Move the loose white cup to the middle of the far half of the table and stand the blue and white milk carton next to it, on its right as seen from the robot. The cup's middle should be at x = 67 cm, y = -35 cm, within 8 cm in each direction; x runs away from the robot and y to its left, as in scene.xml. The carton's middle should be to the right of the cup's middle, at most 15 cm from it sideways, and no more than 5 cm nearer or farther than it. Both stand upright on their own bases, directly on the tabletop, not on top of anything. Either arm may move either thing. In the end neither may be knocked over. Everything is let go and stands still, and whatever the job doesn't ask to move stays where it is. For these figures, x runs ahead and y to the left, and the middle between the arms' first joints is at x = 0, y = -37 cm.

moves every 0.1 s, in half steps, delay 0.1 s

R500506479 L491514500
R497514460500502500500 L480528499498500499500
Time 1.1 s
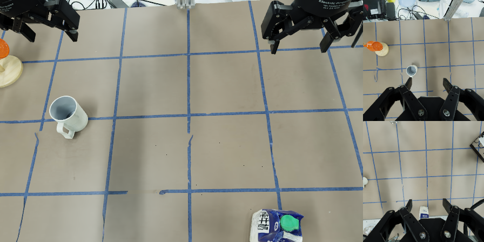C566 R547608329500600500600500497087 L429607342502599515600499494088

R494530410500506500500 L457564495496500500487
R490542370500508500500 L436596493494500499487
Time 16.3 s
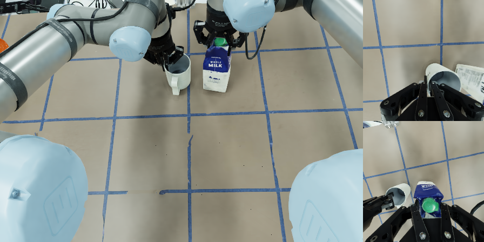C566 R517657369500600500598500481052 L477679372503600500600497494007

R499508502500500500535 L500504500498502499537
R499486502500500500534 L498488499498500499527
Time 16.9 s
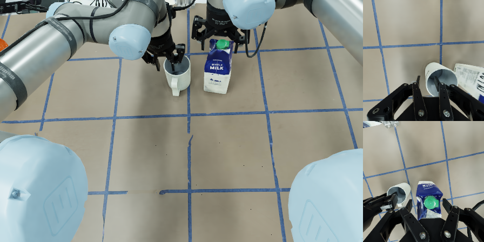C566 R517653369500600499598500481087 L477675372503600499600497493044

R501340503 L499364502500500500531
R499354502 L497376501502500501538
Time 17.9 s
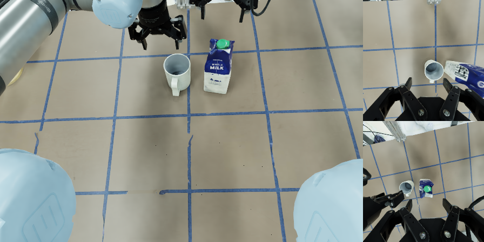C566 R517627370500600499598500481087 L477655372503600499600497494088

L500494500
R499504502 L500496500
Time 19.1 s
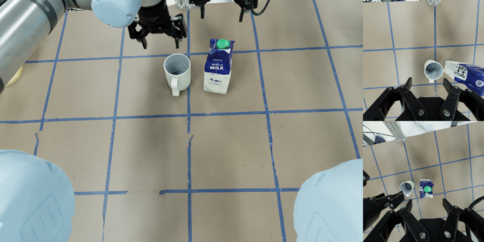C566 R517627370500600500598500481087 L477654372503600499600497493088

hold
hold
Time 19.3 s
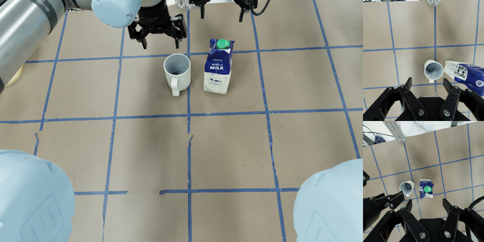C566 R517628370500600500598500481087 L477654372503600499600497493088

hold
hold
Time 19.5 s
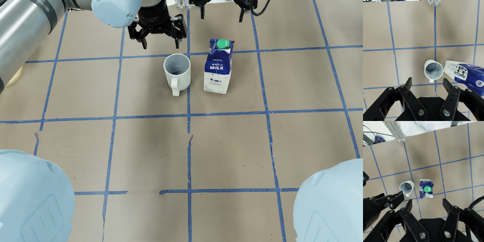C566 R517628370500600500598500481087 L477654372503600499600497493088

hold
hold
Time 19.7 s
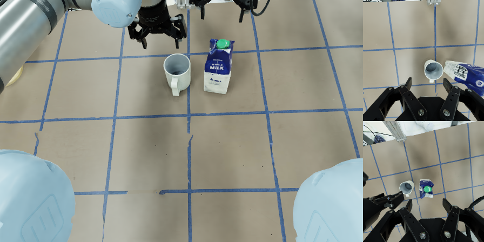C566 R517628370500600500598500481087 L477654372503600499600497493088

done
